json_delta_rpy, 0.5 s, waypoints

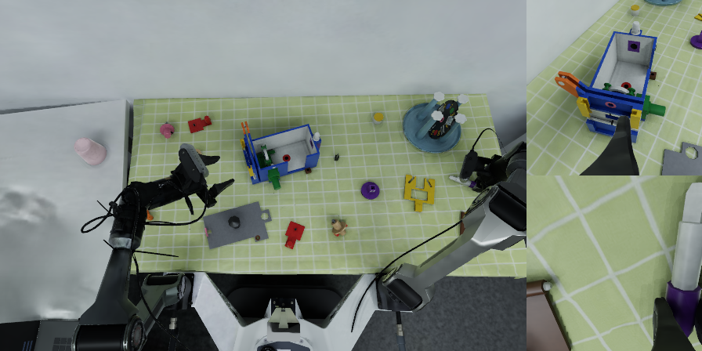R 295 -598 22, -2 -7 -100, 91 -42 1, 19. L 270 144 253, 46 -70 -54, -85 -52 -5, 64. Camera -4 -1 999, 33 5 -94, 0 -100 -6

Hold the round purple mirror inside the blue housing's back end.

{"right": {"position": {"x": 4.8, "y": 21.4, "z": 46.3}, "rotation": {"roll": 0.6, "pitch": 0.6, "yaw": -0.9}, "grip": 0.16}}
